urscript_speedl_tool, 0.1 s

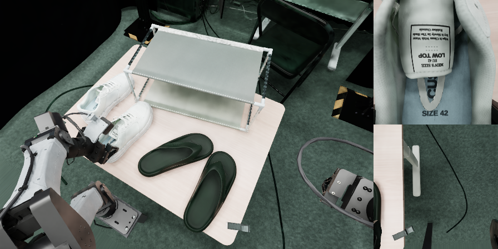R 323 404 58, 23 89 38, 87 0 -50, 98. L -278 640 270, 32 84 44, 83 -2 -56, 78. Camera 713, 0 88 47, 100 0 0

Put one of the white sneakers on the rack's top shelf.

speedl(in_tool([0.000, 0.000, 0.000, 0.00, 0.00, 0.00]), a=5) # right
rq_move(0) # right
speedl(in_tool([0.053, -0.001, -0.081, 0.02, 0.00, 0.01]), a=5) # left
rq_move(157) # left
